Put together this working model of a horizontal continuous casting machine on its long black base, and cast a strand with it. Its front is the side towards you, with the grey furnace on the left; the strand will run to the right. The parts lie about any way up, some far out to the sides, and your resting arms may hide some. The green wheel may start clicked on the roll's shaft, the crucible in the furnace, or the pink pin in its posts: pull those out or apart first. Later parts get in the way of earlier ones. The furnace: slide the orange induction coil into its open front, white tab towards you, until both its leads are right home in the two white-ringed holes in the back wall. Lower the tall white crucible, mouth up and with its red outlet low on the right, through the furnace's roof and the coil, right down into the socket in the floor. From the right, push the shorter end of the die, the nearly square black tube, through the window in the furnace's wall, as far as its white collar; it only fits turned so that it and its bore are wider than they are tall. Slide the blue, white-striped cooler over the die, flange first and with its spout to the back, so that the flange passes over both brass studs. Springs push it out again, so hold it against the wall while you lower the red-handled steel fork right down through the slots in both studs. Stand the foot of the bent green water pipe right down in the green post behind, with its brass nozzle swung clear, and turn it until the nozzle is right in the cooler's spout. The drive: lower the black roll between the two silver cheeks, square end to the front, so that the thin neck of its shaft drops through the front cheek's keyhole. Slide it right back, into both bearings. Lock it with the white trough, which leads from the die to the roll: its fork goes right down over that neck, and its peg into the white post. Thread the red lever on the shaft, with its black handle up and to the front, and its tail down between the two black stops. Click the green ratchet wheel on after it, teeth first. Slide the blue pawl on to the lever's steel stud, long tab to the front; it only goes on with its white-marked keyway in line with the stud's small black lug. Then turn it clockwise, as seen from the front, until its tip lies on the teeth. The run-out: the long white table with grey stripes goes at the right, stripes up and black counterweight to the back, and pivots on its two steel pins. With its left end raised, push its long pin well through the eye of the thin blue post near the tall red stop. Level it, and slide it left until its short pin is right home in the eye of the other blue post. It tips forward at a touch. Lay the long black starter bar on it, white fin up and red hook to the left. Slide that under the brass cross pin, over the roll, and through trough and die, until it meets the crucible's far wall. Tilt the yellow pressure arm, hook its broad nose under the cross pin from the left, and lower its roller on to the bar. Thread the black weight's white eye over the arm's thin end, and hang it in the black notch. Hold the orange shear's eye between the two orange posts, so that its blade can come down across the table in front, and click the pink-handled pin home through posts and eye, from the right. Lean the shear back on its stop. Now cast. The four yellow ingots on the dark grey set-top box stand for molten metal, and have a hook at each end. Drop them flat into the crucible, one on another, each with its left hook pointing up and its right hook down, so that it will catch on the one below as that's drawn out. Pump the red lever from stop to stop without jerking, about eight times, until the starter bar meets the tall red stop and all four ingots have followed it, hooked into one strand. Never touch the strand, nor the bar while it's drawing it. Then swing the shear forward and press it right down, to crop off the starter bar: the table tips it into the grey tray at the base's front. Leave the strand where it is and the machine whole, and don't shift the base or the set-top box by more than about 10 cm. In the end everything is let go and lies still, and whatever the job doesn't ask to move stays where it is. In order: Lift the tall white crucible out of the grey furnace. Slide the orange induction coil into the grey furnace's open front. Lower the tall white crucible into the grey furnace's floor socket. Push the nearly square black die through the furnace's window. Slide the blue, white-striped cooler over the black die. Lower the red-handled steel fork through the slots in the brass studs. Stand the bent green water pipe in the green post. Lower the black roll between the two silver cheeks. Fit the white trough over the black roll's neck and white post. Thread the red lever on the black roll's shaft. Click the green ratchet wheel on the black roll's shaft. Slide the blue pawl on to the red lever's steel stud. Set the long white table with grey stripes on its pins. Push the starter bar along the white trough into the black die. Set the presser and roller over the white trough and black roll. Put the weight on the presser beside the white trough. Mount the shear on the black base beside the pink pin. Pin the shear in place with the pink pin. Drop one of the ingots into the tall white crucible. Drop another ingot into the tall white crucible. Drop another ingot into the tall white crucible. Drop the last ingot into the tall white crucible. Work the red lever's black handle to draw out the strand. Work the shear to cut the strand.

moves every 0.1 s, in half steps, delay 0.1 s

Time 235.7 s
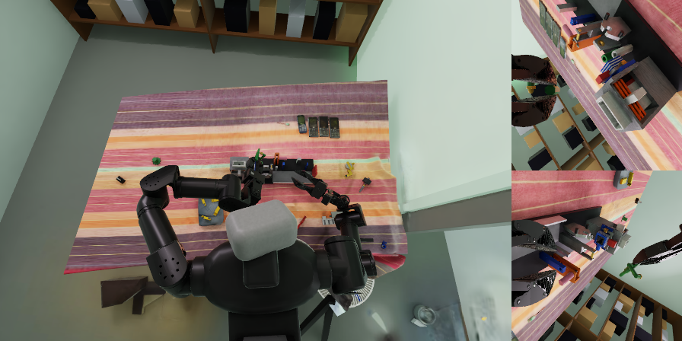C572 R540798339419516557544451576029e586751234 L495768350507556583420454538015e409709296

L501496512496488491490
L500496510496488491490
L499498508495492494490
L500498510495490494490
